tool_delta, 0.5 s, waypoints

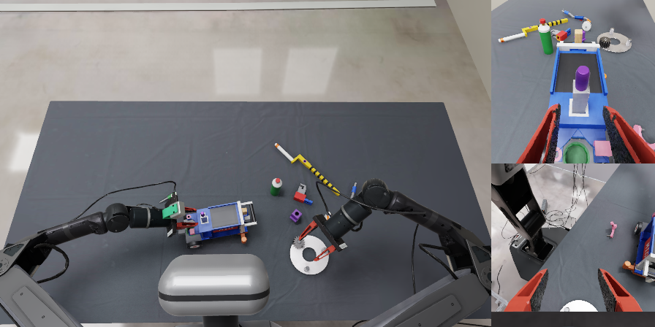R 191 909 200, -61 67 -43, -54 5 84, 62. L -150 1032 320, 85 49 16, 19 0 -98, 39. Camera 1208, 2 89 45, 100 -2 0

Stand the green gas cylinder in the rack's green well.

R509499492500500500501 L501500497500500500501
